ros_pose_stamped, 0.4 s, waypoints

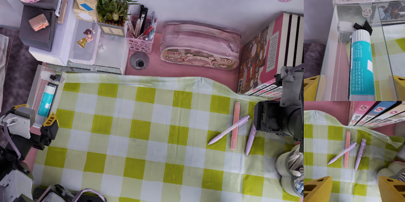R 277 -232 238, 30 3 -95, 9 -100 0, 52. L 232 343 69, 92 -15 -38, -15 -99 1, 71. Camera 106 16 955, 22 3 -97, 14 -99 0
right_pose: {position: {x: 0.2771, y: -0.2324, z: 0.2383}, orientation: {x: -0.987, y: -0.046, z: -0.153, w: 0.009}}
right_gripper: {position: 0.0517}
left_pose: {position: {x: 0.2321, y: 0.3426, z: 0.0693}, orientation: {x: 0.827, y: -0.062, z: 0.557, w: 0.047}}
left_gripper: {position: 0.0706}

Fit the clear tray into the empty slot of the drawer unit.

right_pose: {position: {x: 0.2770, y: -0.2323, z: 0.2384}, orientation: {x: -0.987, y: -0.046, z: -0.154, w: 0.009}}
right_gripper: {position: 0.0531}
left_pose: {position: {x: 0.2454, y: 0.3480, z: 0.0678}, orientation: {x: 0.829, y: -0.069, z: 0.550, w: 0.072}}
left_gripper: {position: 0.0599}
